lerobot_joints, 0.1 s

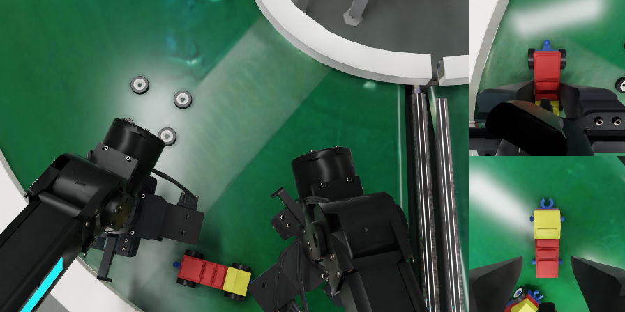R joints 26 128 110 -72 1 -117, 397 -73 66, 0 -1 -100, -62 -78 1, 54. L joints -12 118 86 -56 0 78, 385 181 34, 4 1 -100, 100 1 4, 31. Camera 328 19 750, 24 6 -97, 24 -97 0
{"right_j1.pos": 26.0, "right_j2.pos": 128.0, "right_j3.pos": 110.1, "right_j4.pos": -71.7, "right_j5.pos": 1.2, "right_j6.pos": -116.6, "right_grip.pos": 64, "left_j1.pos": -11.5, "left_j2.pos": 117.8, "left_j3.pos": 86.2, "left_j4.pos": -56.5, "left_j5.pos": -0.3, "left_j6.pos": 78.0, "left_grip.pos": 37}

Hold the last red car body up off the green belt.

{"right_j1.pos": 26.0, "right_j2.pos": 128.0, "right_j3.pos": 110.1, "right_j4.pos": -71.7, "right_j5.pos": 1.2, "right_j6.pos": -116.6, "right_grip.pos": 66, "left_j1.pos": -11.6, "left_j2.pos": 118.4, "left_j3.pos": 85.6, "left_j4.pos": -56.8, "left_j5.pos": 0.1, "left_j6.pos": 78.0, "left_grip.pos": 24}
